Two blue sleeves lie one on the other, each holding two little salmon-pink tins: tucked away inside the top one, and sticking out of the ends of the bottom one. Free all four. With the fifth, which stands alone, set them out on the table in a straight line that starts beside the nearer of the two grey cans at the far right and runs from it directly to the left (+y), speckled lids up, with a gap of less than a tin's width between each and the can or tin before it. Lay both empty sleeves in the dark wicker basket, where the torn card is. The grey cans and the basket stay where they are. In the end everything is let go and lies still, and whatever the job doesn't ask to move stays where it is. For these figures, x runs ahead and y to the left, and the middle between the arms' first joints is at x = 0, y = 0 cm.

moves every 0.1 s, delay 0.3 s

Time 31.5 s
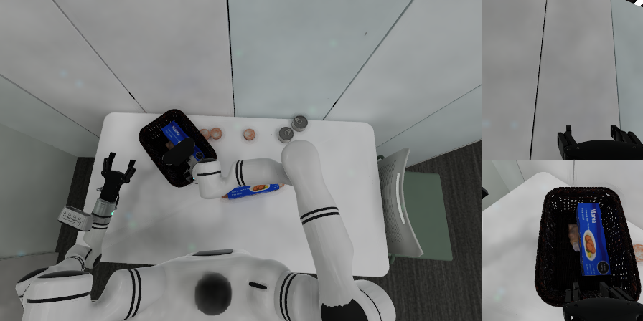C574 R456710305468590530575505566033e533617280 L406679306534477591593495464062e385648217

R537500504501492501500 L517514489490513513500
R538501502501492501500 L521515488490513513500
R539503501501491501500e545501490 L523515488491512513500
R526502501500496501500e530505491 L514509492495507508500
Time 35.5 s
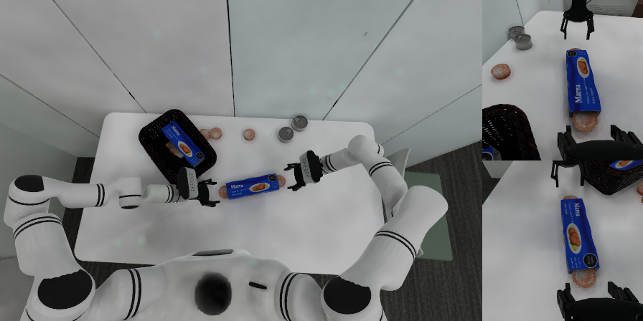C574 R546727296449586494488500599061e590627255 L476728283563577512518500402062e389624267

R491515500 L510513502
R489516499 L513513501
R492513498 L511511500
R494511499 L509509500
R496509499 L507507500
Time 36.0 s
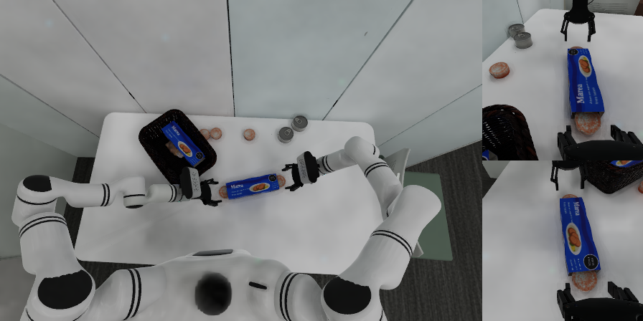C574 R544729296449586494489500599061e589629256 L478730284562577512519500402062e391626268

R496507499 L506505500
R496506499 L505504500
R497506500 L504505500
R498506500 L504505500
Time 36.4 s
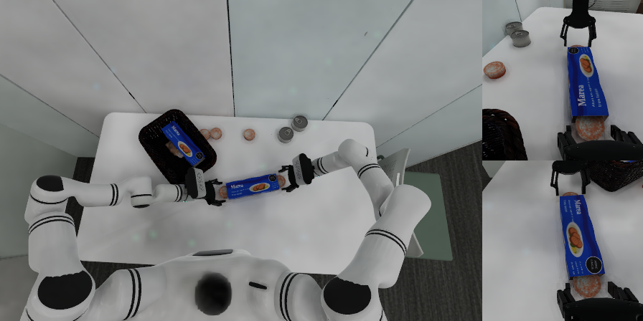C574 R541734296449586494489500599061e586632256 L481734285563577512519500402062e394630268

R498506500 L504504499
R498505499 L503502499
R499502499500500500473 L501501500500500500472
R501501500500500500473 L500501500500500500472
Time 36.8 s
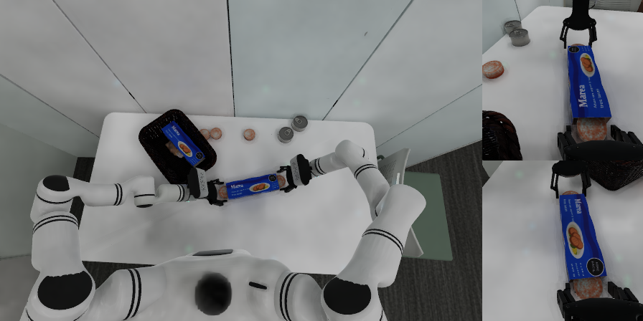C574 R540736296449586494489500599061e585633257 L482736285563577512519500402062e396631269

R501501500500500500482 L500500500500500500481
R501501500500500500486 L500500500500500500485
R501501499500500500486 L500500500500500500486
R501501499500500500486 L500500500500500500486
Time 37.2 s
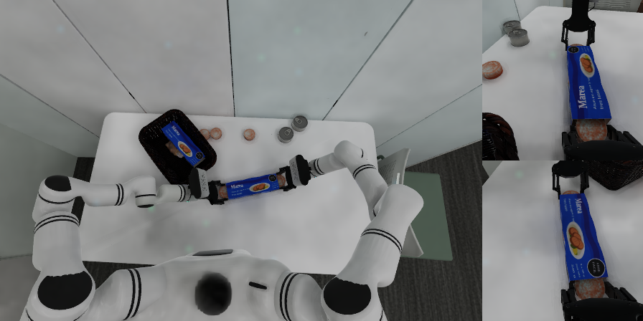C574 R539736295449586494488500599049e584634257 L483736285563577512518500402049e397632269

R509499501 L488497497
R517498503 L476493495
R516494507499504499490 L480481499
R509490510499507500490 L492468504501498500490
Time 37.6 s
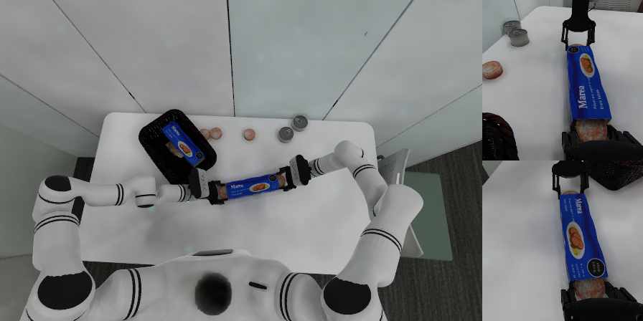C574 R540736295449586494488500599049e584634257 L483736284563577511518500402049e396631269

R507487512500507500490 L499462506501497500490
R507486513500509499490 L505480512500491502490
R504484515501511500490 L518493520499486502490
R504487513501509500490 L520500511498488501490
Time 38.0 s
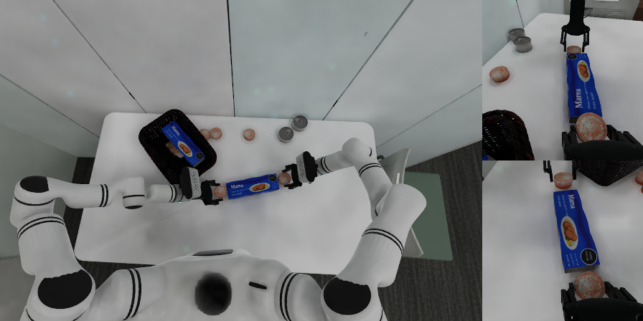C574 R545734298449586496494501600049e585633257 L479726284564576512520499402049e390626266

R501490514500509499490 L523500511499488501490
R496491516500511499490 L526499518499486501490
R495492514501508499490 L525498513499489500490
R493495516500509499490 L520499518499488500490
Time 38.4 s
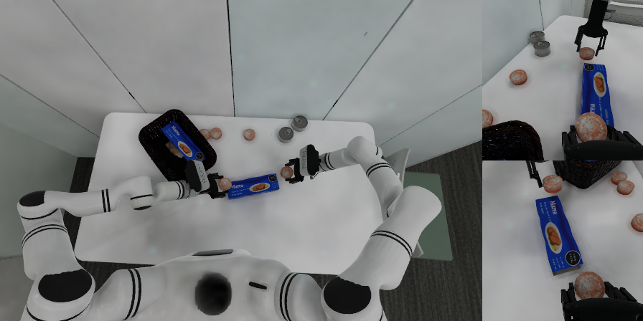C574 R546729303450586503508501600049e589629255 L485722291559578523536500407049e390635260

R488496520500513499490 L518500527499484501490
R488496516501508500490 L515499519500489500490
R489497514501508499490 L512498519500490500490
R488498519500513499490 L505500531499485501490
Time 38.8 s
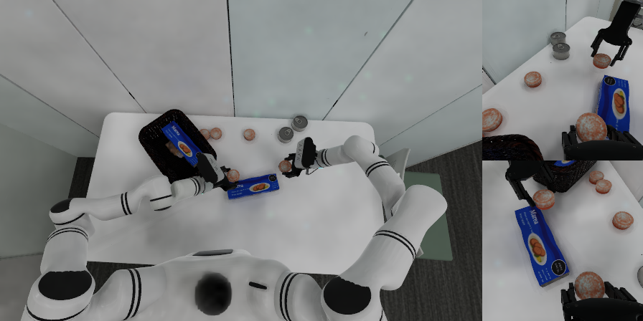C574 R544727309452587510524502597049e590627256 L493722300552579533554499416049e399646257

R487495517501508500490 L505498524500489500490
R489497518501508499490 L506499522500489500490
R486499520500512499490 L502501531499485501490
R486497517501508500490 L504498525500489501490
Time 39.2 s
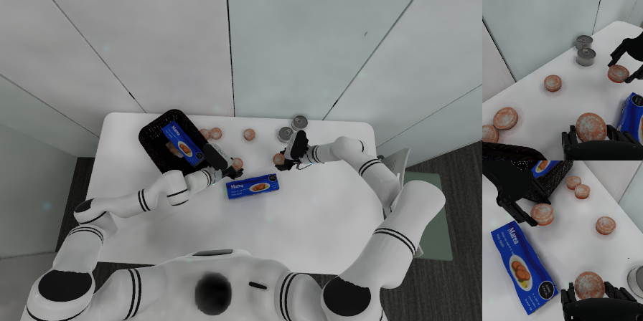C574 R539727315454587517538502592049e589626257 L496722309545579541568499427049e408651258

R488498518500508499490 L506498523500490500490
R488500522499512499490 L503500531500485501490e525489520
R487498520501509500490 L503498525500489501490e519485522
R490500520501509499490 L505496526501491501490
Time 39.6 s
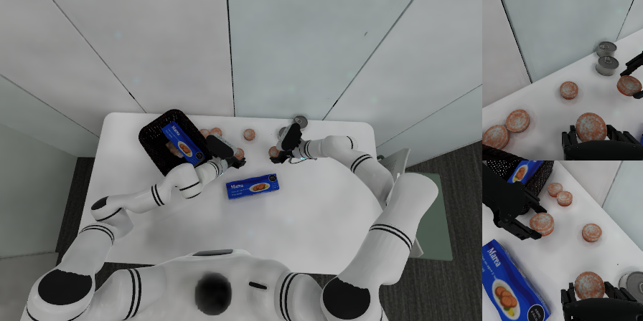C574 R535726323459588524552501585049e586624262 L497722321536580548581499441049e418652260

R491503524500512499490 L500500533500486501490
R490499522501509499490 L502500525500489501490e524485516
R490501519500509499490 L499506518500492500490e514485514
R493503521500510499490e481506509 L488513521500492500490
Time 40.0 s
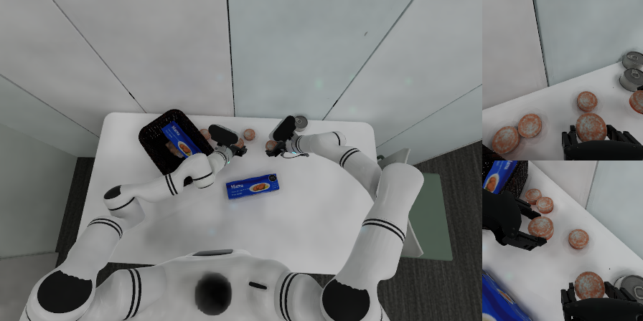C574 R532727329464589529564502576049e581623266 L497722330527581553589499455049e426649266

R491502522501509500490e480508508 L483515521500492501490
R493503511500505500490 L495509511500496500490
R494508507500503499490 L501509506e507491507
R495512508500503499490 L501512506e508491507
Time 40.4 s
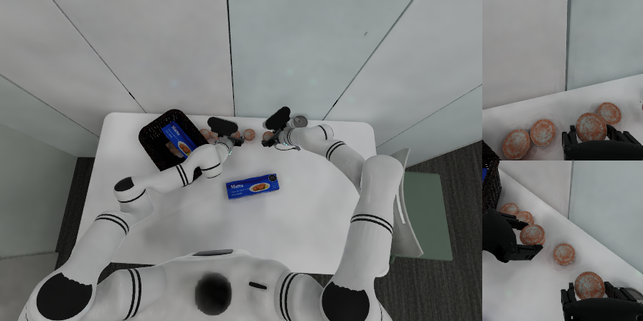C574 R529728340471589535577500564049e573624271 L492726342516581556596501472049e434644271

R494512506499502500490 L499510509
R494507503 L501506505
R496506501 L504506500
R497507501 L503507501
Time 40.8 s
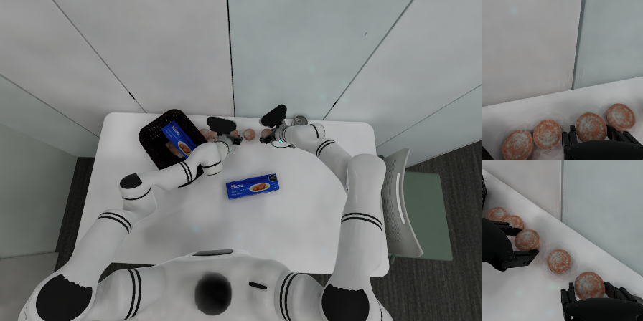C574 R528731344474589537580499560049e568627273 L491731344515581556597500474049e437642272

R497507500 L502507502e509495502
R496506499 L504505501e508495503
R498505500 L503502503
R498505501 L502504502
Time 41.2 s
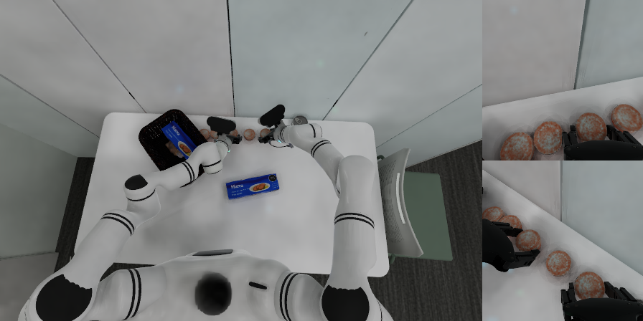C574 R527734345474589537581499559049e563630273 L491734346515581557597501474049e440643271

R498506500 L503506501
R497504500 L503503501
R497501499500501501514 L503501500500499499514
R498500499500501500514 L502500499500499499513
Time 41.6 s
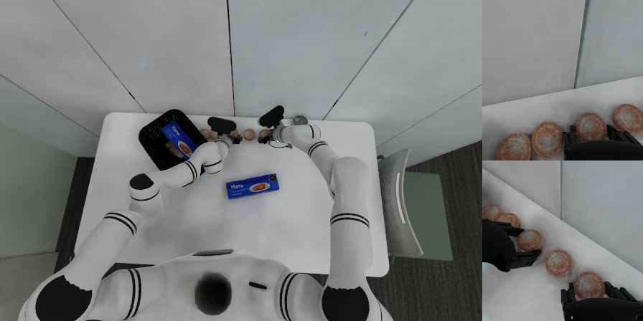C574 R527736346474589536581500559049e561632272 L491736347515581557597501474049e443641271

R501500499500500500511 L502500499500500500511
R503499501 Le501496503
Le500496503
L501498502
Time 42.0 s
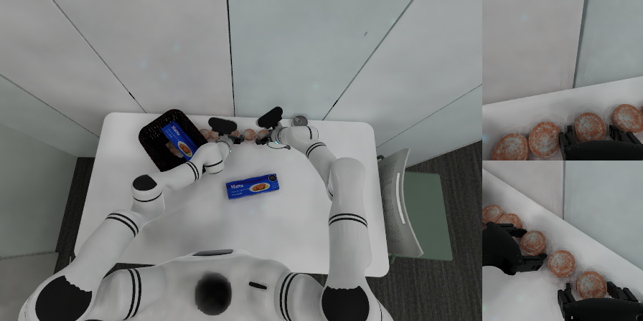C574 R525737345473589536581500559059e560633272 L492737347515581557597500475059e444642271

hold
hold
hold
hold
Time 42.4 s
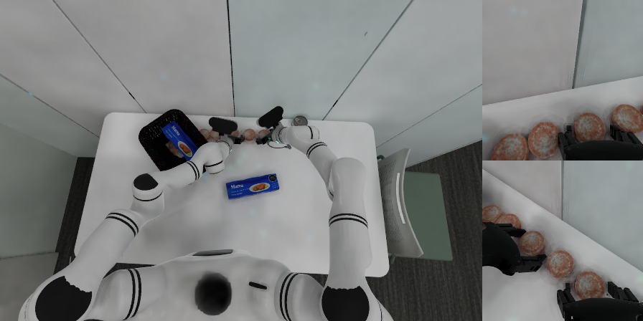C574 R526737346473589537581500559061e560633272 L492737347515581557597500474061e445641271

hold
R499497500 L500496500
R498494501 L500493500
R499493502 L498492501
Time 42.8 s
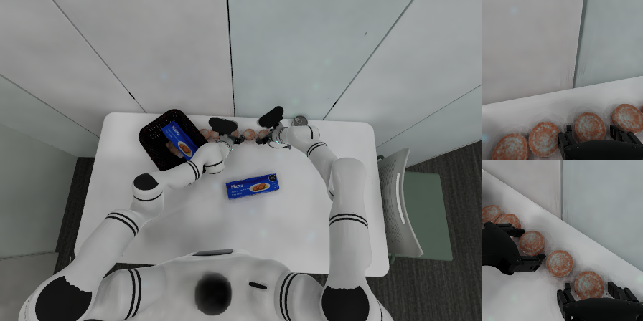C574 R526737345473589537581500559061e560633272 L492737347515581557597500475061e444641272

R499492503 L496492501
R499492503 L497489500
R500491503 L497486500
R500484500501498499500 L485475502501500500500
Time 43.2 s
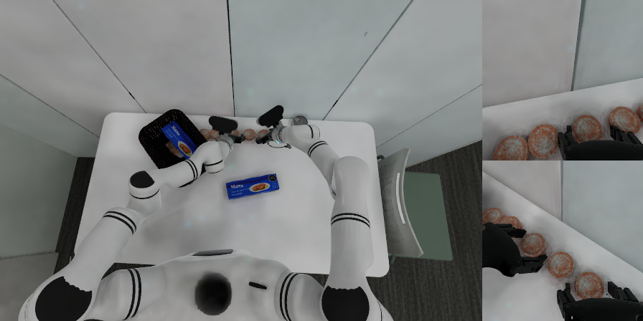C574 R526735345473589536581501558061e561631273 L493734347515581557597500474061e442639273

R501477499501497499500 L473466504501501500500e457478517
R506482494501493500460 L460468508e456476515
R511491487501490501460 L460473509501500501500
R512499479500490501469 L466477506
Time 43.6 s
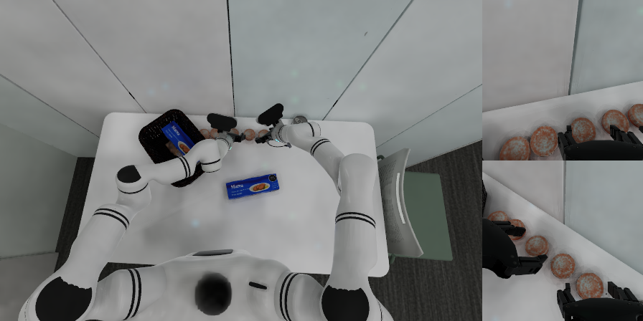C574 R525732345473589536581501558061e564629273 L493728346517581556596498473061e437637276

R509500486500494501488 L474484504501500501500
R507499487500493501500 L474485502
R507498483501490501500 L471483498501501500500
R510500479500490501500 L463481500
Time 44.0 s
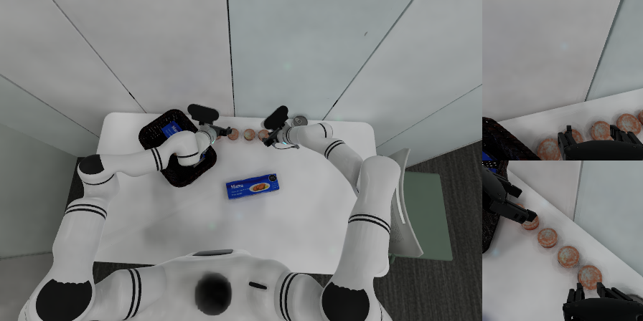C574 R528727339467589533572501569021e573625270 L479715348518580557596500471061e419628280

R509500486500494501500 L472487501501500500500
R507499486500493501500 L474492495
R506499482501490501500 L471493488501501499500
R509500479500490501500 L463493488501501500500
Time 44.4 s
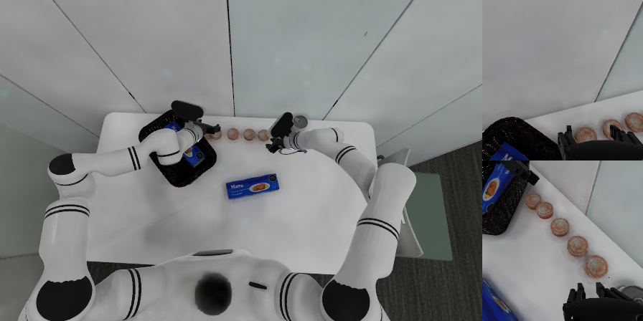C574 R530727333462588529562501578020e579626266 L468709348519579558595500470061e408623279

R508500486500493501500 L471496493
R507499486500493501500 L473497491501500500500
R507499482500490501500 L471497485501502500500
R509500479500489501500 L462497484
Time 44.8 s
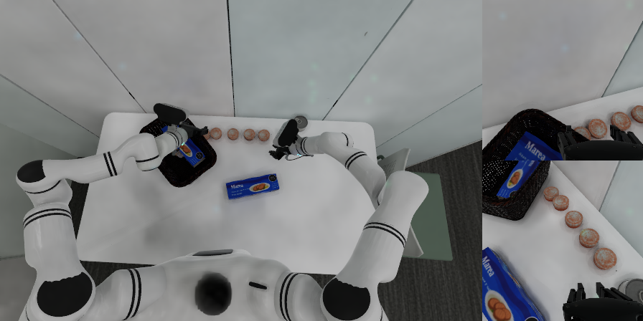C574 R532726326458587525552501585020e583627263 L459706344521579558595499468061e397620275

R507500486500493501500 L472498490
R508500485500493501500 L474498489501501500500
R508499482500490501500 L472497485
R510500479500489501500 L462498483501500500500
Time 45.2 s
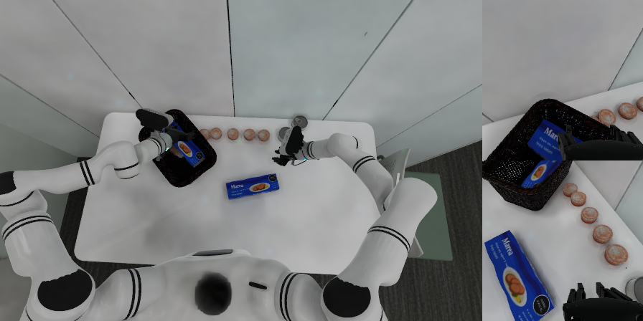C574 R535726319453586518539502592020e587627259 L446704339521578559594500467061e386616267

R507500486500493501500 L473498489
R507500485500493501500 L474497489501501500500
R507500482501490501500 L472495486
R508501478500489501500 L463497483501501501500
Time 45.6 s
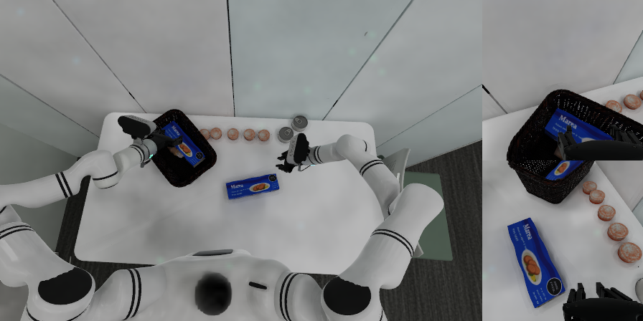C574 R538725312450586512526501597020e589628256 L437703334523577560594499465061e379613259

R506501485500493501500 L474498488
R505501485500493501500 L475497488
R505501481500490501500 L473496486501502499500
R506502478500489501500 L465497484
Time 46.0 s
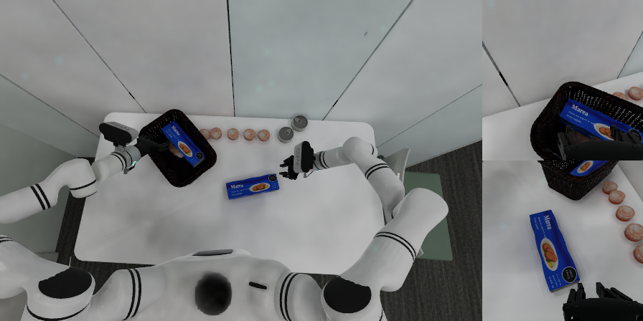C574 R540726304447585506513501599020e590628254 L426702329524576560593500463061e373608250

R505501485500492501500 L473498488
R504502487500494501500 L479498489500501500500
R502501489501494501500 L482498490
R502501488500494501500 L480500490
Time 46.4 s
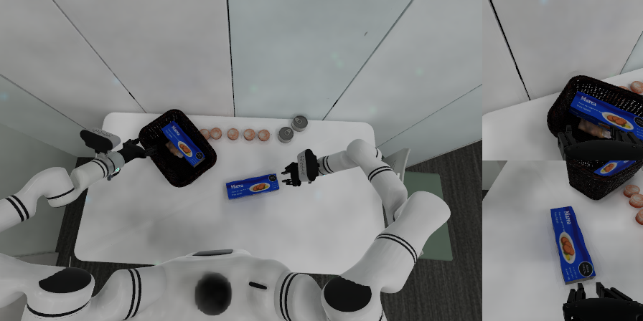C574 R542726296446584498498501600020e591629252 L414700324526575561592500462061e369601242

R502501491500495500500 L486499492501501500500
R502501494500496500500 L489500493
R501501494501496500500 L490500495
R501501495 L492499497
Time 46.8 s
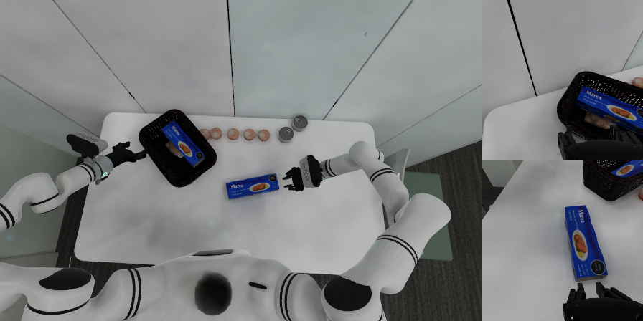C574 R543727291445583493489501599020e592629251 L407699321527575561592499460061e368598238

R501501495500498500500 L494499497
R502502496500498500500e498505498 L494501496
R501502497500498500500 L494501496
R500502495500497501500 L494501496
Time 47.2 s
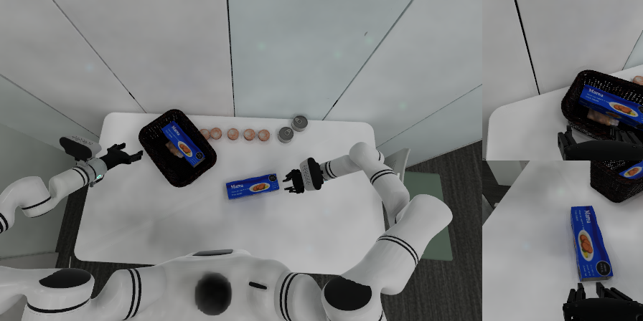C574 R543727289445583492485500599020e592629251 L403699319527574561592499460061e367597235

R500501497 L496500496
L497500497
hold
hold
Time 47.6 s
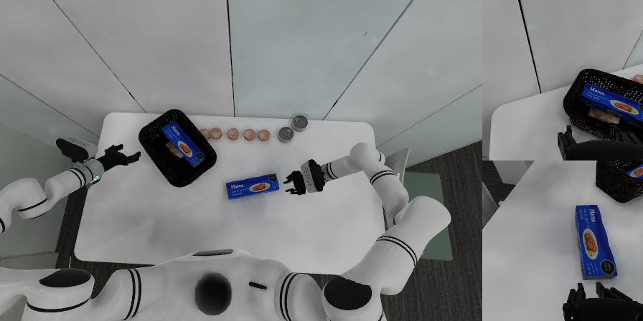C574 R544727288445583490482500598020e592630250 L402699318527574561592499460061e367596234

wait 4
R495508499
R491514498
R490516497
R492513497
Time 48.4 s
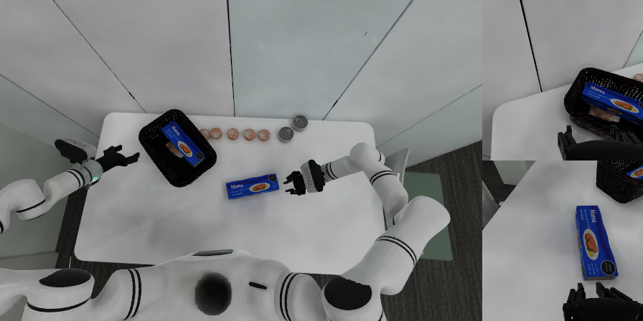C574 R543728288445583490482500598020e591631250 L401699317527574561592500460061e367596234

R494511497
R495509498
R497508498
R496507498
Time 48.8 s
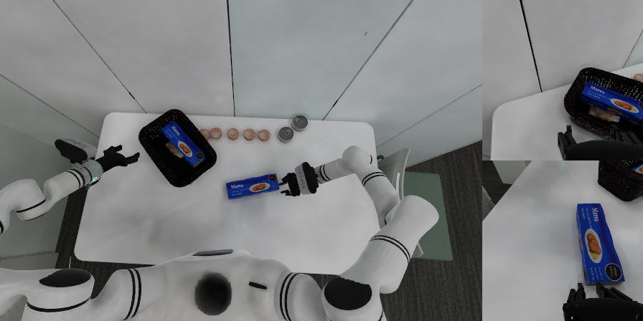C574 R540732287445583490482500598020e589634251 L401699317527574561592500460061e367596234

R497507498
R497507498
R499505499
R499503499500500499481
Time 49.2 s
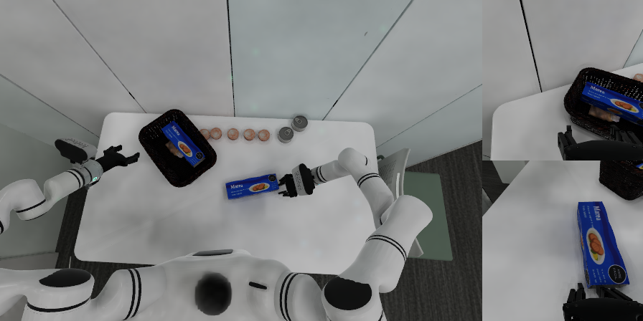C574 R538735287444583490482500598020e588636251 L401699317527574561592500460061e367596234

R501501499500500499481
R500500499500500500490
R502501500
hold
